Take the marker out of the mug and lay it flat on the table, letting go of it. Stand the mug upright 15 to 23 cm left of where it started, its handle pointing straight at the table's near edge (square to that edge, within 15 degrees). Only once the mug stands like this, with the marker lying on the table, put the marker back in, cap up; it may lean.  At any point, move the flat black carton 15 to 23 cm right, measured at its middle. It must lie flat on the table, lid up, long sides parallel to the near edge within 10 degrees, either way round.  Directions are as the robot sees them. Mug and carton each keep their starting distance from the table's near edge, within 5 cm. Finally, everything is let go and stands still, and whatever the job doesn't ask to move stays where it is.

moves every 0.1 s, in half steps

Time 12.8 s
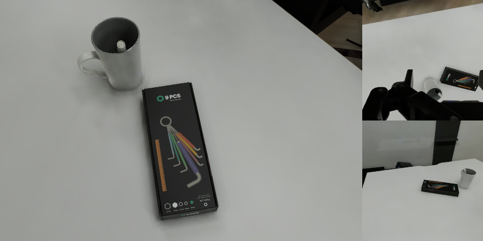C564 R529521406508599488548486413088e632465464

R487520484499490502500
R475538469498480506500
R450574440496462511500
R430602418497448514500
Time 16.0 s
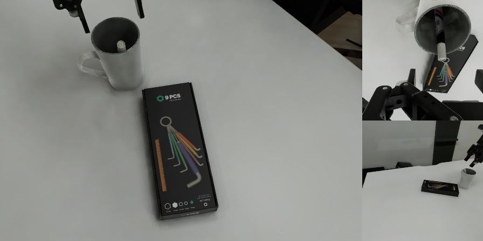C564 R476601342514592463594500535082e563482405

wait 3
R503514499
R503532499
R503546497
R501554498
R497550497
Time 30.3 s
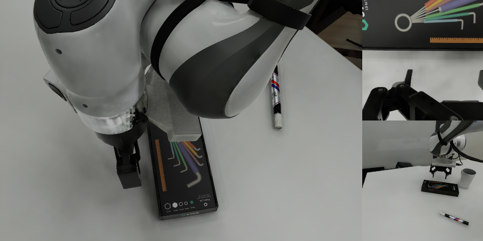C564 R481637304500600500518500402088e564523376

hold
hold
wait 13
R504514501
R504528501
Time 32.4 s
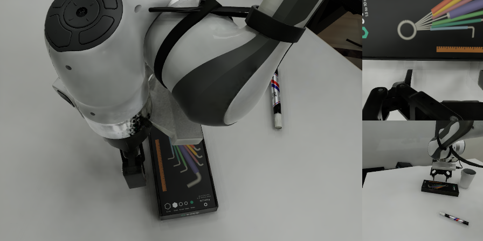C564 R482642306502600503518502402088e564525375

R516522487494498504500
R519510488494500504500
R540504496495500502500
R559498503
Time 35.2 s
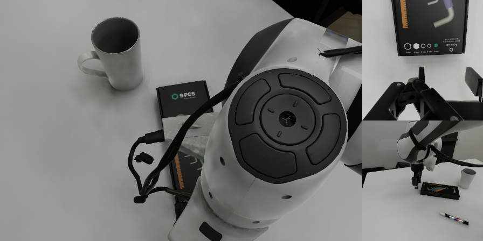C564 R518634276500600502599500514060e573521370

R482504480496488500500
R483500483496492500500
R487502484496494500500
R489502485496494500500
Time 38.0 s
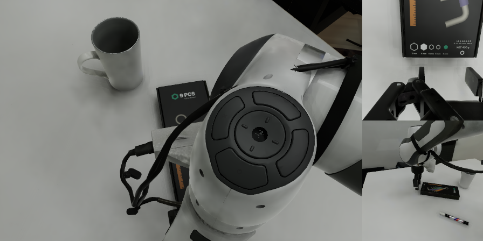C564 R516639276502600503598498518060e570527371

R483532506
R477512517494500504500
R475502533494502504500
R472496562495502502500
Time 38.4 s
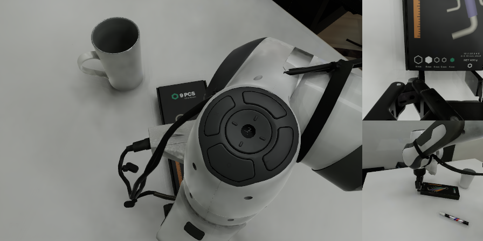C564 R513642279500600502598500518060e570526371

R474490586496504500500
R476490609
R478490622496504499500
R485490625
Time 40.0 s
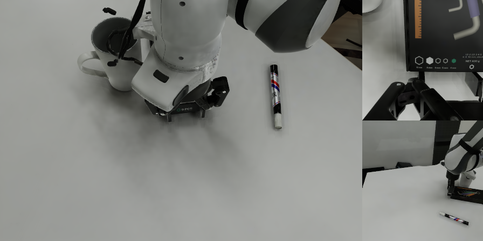C564 R504643326500600503599500515060e564499387

R505496493494500500500
R505496493
R503496493
R500498494
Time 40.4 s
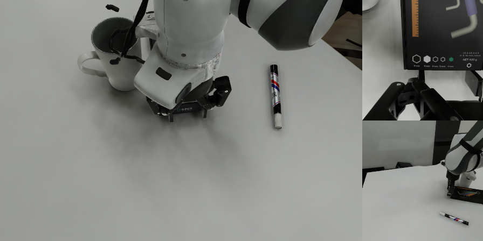C564 R505643326500600501599500515060e564498387

R500498496
hold
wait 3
R502492484
R504480467
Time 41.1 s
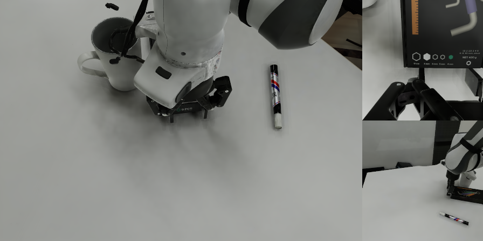C564 R505642325500600500599500515060e564497388

R503450465500498500500
R499424470
R481396493505478498500
R465376513506460496500
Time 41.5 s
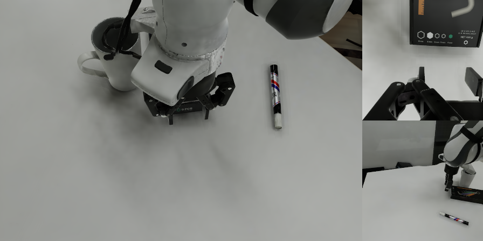C564 R504632320500600498598501521060e565493390

R439366537508434497500
R420364553508416497500
R407386565508404497505
R402410568510396495505
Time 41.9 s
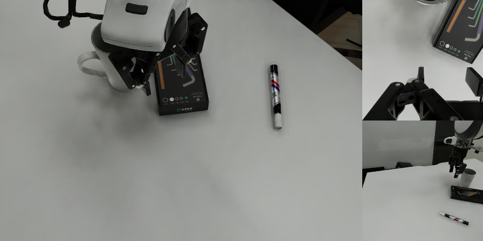C564 R493612327501600499580500560063e564486399

R401446565510394495506
R401476559512392496500
R411498550510404497500
R417512539510414497500
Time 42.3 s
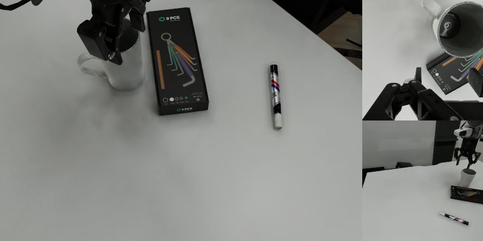C564 R479605338501600502539498592067e559485406

R435522525510434497500
R447526516510452497500
R466524504507472498500
R477518500507484498500
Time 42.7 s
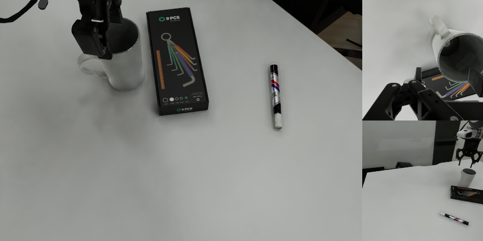C564 R474607341500600504515496599067e556488407

R484512498507492498500
R484510498507496498500
R485508499507498498500
R485510501506500500500
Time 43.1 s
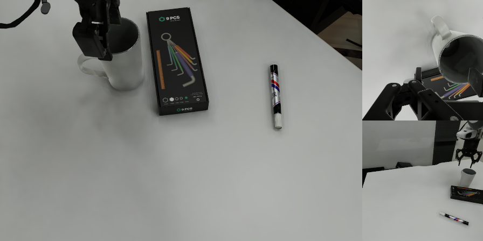C564 R473607341501600505513495599067e555489406

R485510499
R488506498
R493502497
R496498499
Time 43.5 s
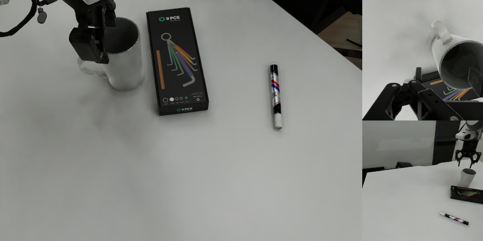C564 R472609341501600506512494599067e554491406

R501496498
R503496499
R504496500
R504498501
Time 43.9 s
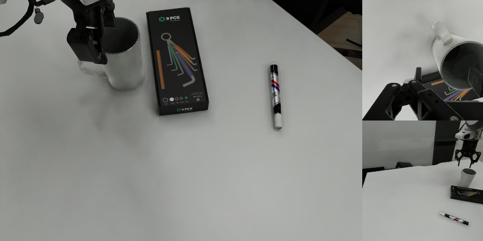C564 R471609340500600506513494599067e553491406

R504498501
R503498503
R503498503
R503498503
R503498503
R503498503
R503498503
R503498503
R503498503
R503498503
R503498503
R501498503
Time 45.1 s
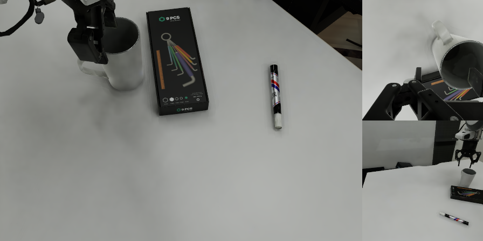C564 R472609340501600507513493599067e554491406

hold
hold
hold
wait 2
R500522500
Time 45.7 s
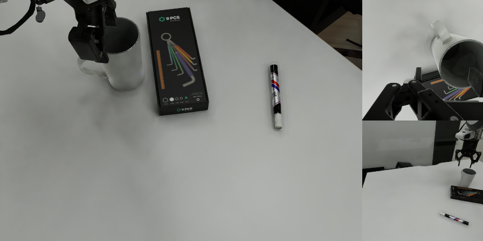C564 R472608341501600507513493599067e554491406

R499544502
R497562501
R493574497
R488572493
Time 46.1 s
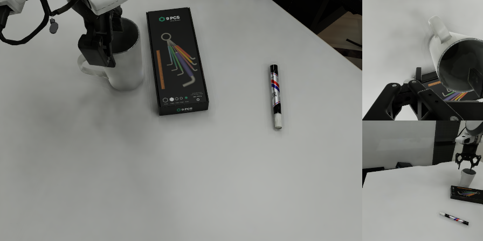C564 R474614342502600508513492599067e553492405

R486566491
R485546488497500501492
R483530487497500503492
R482518487497500503483
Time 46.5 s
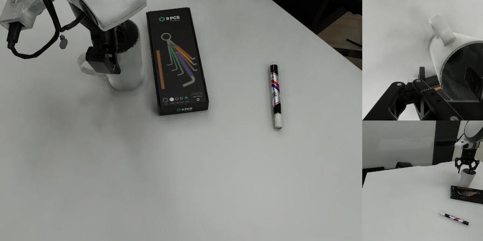C564 R474620343502600508513492599057e551495404

R482512487497500503489
R482512487497500503482
R482512487497500503490
R483512487497500503460
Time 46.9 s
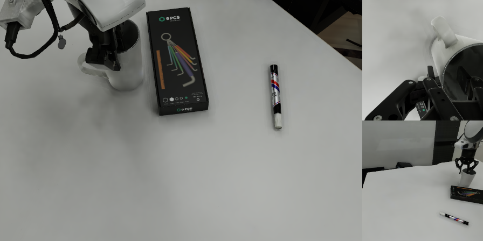C564 R473620342501600507513493599036e551495404

R486512491499500502463
R492510493500500500466
R495504496500500500477
R499500497500500500488
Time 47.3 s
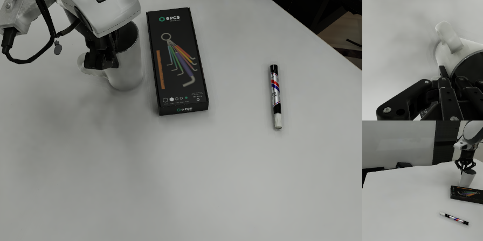C564 R471622341501600506513494599006e550497404

R500498500500500500495
R502498501500500500495
R502498501500500500495
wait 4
R502472501
R502448501
R505406498500510500495
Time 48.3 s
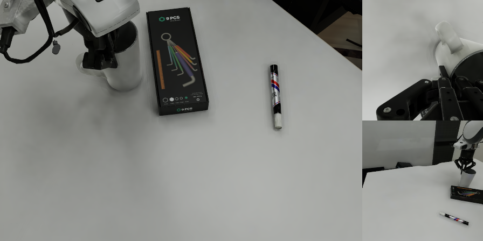C564 R471621340500600506513494599006e551496404

R511368498501518498495
R529368492501550496495
R544384486501578496495
R554420482501598496495
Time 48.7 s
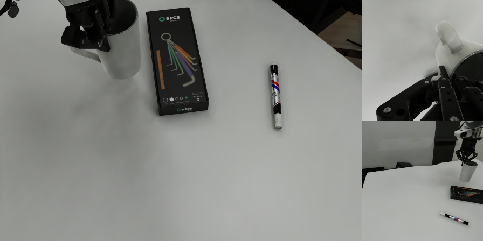C564 R472605337500600505538495592006e555491404

R558450481501606496495
R558472481502610494495
R559480486500612494495
R558484488500614494495
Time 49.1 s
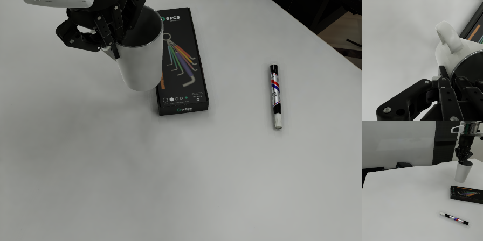C564 R478603332504600504581495558006e558489401

R555484489500614496495
R555484489499614497495
R554486486499614497495
R552492486498616499495
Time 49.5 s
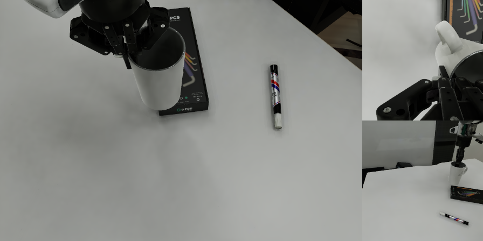C564 R484604328506600501600494503006e562488399

R552496486498616499495
R552502486498614499495
R552504486498614499495
R552510486498614499495
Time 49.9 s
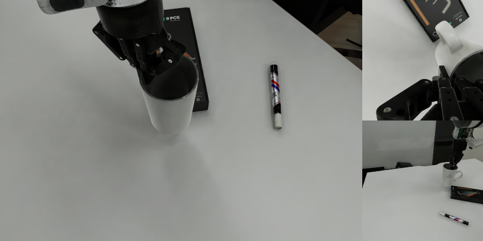C564 R490608323505600498585495448006e566487395

R552512486496616499495
R552518486496616499495
R550522487496614499495
R545530489498602499495
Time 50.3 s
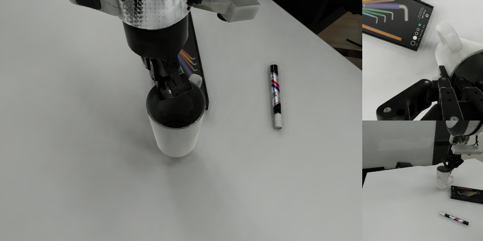C564 R496612319502600495543495410006e571488391

R538536491498590499495
R527540497498562499495
R514542503498540499495
R505536508496522499495
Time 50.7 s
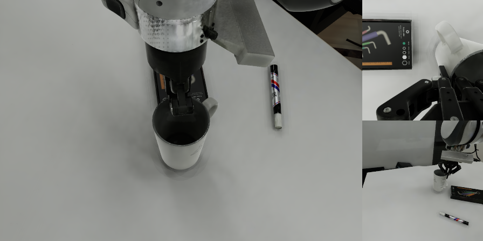C564 R500619317500600495514495401006e573489388

R500528511496514499495
R501514509497508497495
R502502507497506497495
R504498506
